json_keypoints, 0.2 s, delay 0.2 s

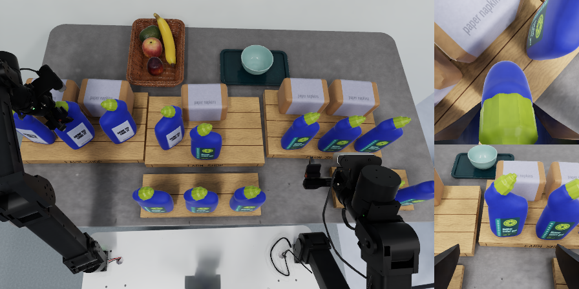R 198 -304 297, 79 -1 -61, -1 -100 0, 87. L 374 371 204, 20 -27 -94, -75 -66 3, 36. Camera -7 8 932, 37 -7 -93, -4 -100 6
{"right": {"points": [103.5, -302.7, 370.4, 198.9, -250.2, 296.7, 197.6, -357.7, 296.8]}, "left": {"points": [350.1, 402.9, 317.4, 352.8, 352.2, 205.1, 394.4, 389.1, 203.2]}}

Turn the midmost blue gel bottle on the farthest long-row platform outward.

{"right": {"points": [103.5, -302.7, 370.5, 198.8, -250.1, 296.7, 197.7, -357.4, 296.8]}, "left": {"points": [349.3, 402.1, 324.4, 369.0, 361.8, 212.7, 384.0, 375.1, 212.3]}}
